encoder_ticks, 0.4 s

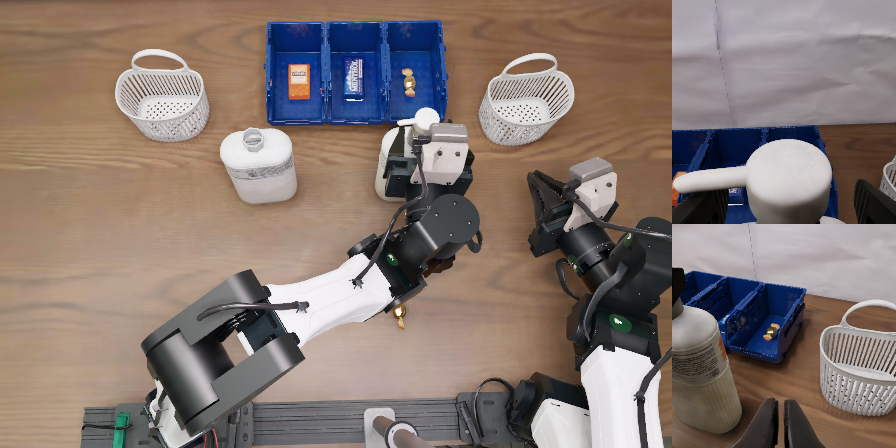R joints -19 49 20 10 -39 -11, 303 -245 199, 90 34 -26, 35 -94 -2, 6. L joints -59 110 63 39 -55 -6, 372 -98 219, 100 -6 -8, -6 -100 -1, 60. Camera 30 36 908, 29 -2 -96, -3 -100 1
1830,2609,2274,2162,1606,1925,6,1375,3303,2763,2494,1423,1985,60

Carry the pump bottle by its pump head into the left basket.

1830,2609,2274,2162,1606,1925,7,1376,3303,2763,2494,1424,1985,0
